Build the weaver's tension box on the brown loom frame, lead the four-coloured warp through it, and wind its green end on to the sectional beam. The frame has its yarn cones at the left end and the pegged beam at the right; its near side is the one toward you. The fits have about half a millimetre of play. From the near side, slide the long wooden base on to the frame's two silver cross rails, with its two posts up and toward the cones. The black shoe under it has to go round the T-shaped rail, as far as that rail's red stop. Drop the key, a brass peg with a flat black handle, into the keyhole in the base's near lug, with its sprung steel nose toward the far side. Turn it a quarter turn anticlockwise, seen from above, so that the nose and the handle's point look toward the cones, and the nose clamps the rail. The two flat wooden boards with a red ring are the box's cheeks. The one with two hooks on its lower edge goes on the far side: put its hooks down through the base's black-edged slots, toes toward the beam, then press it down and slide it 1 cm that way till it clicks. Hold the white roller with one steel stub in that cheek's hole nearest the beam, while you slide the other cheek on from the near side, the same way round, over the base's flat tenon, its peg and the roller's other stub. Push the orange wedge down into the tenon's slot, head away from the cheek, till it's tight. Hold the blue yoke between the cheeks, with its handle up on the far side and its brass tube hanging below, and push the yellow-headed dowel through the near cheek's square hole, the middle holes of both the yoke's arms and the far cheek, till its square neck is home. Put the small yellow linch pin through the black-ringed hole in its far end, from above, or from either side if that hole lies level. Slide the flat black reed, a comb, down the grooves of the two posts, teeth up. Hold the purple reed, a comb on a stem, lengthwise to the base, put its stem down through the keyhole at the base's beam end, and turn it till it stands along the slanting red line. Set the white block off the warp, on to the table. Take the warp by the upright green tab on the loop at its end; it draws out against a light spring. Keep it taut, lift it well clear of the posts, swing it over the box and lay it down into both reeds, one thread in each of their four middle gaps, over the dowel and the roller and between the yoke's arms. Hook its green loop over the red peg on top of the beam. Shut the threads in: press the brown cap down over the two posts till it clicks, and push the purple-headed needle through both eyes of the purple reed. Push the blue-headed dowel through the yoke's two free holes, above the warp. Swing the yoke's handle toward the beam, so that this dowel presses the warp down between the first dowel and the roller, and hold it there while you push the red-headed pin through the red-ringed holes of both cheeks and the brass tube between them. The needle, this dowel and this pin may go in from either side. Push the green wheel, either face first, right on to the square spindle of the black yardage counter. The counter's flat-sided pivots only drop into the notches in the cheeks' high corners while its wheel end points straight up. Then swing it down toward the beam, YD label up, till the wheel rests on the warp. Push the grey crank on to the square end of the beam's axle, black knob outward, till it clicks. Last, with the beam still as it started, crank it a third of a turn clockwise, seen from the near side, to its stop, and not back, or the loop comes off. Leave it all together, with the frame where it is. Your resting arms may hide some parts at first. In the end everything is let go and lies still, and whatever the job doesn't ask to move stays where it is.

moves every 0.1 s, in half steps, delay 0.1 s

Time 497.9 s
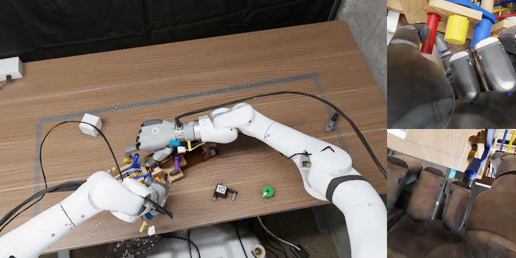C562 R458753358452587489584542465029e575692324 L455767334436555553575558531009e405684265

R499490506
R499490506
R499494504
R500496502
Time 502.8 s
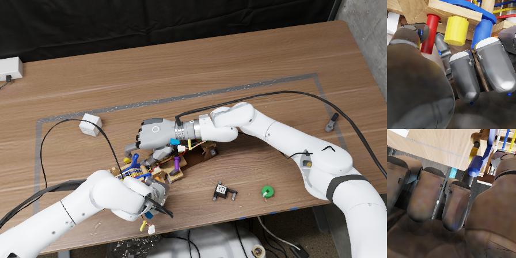C562 R458752359451586489583543464029e576692324 L455767335435555553575559530009e405683267

L497498504500500500521
L502498498500500500513
L505496495500500500506
L509496494
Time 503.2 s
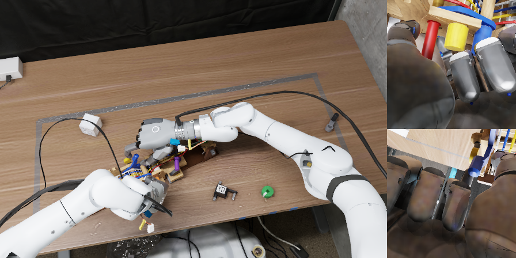C562 R458752359451586489583543464029e576692324 L454766335434554553574559531027e405683267

L507498495
L507500497
L507500497
L507500497
L507502497
L507502497
L505500497
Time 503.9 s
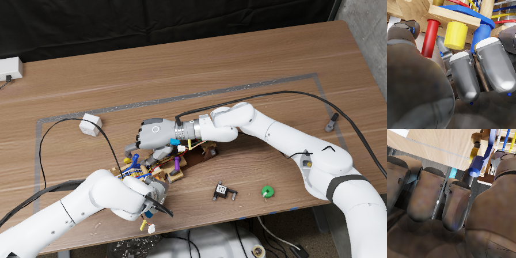C562 R458752359451586489583543464029e576692324 L455766335434554553574559531027e405683267

L505500497
L502502498
hold
hold
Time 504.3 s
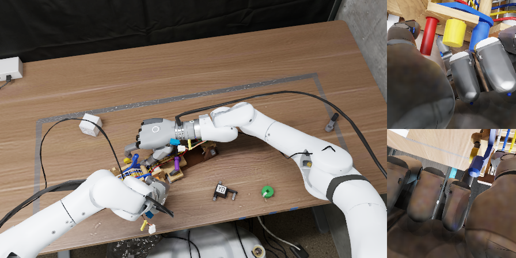C562 R458752359451586489583543464029e577691324 L455766335435555553574559531027e405683267

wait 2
R508474502 L517486485
R518446504 L534470472500498498500
R537438510502500502529 L550466475506492491500
R549444510502500502529 L550470486511484488500
R553458509500500498513 L544478484509484487500
